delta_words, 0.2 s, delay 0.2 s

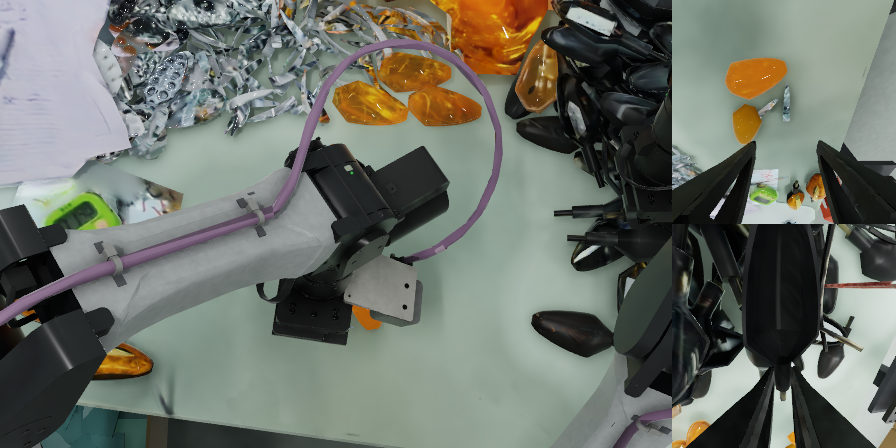R 393 748 307, 12 98 -16, -2 -16 -99, 16. L 45 749 205, -1 100 -1, -13 -1 -99, 62. Camera 839, 8 93 35, 100 -9 0

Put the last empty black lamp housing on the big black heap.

R up 1 away 1 tipaway 0 close 16 L right 1 down 12 near 1 tipaway 0 close 36
